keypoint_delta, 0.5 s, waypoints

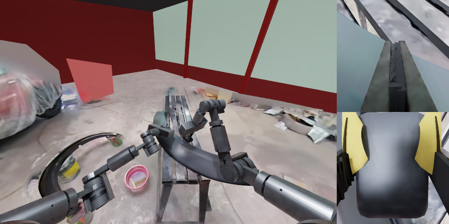R 127 557 576, -16 94 29, 87 0 49, 51. L 0 584 691, 43 50 75, 87 0 -50, 0. Base. Camera 1592, 0 53 85, 100 1 0

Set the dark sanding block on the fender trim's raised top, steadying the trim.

R469501496500499484465499497 L500500500 B500500500
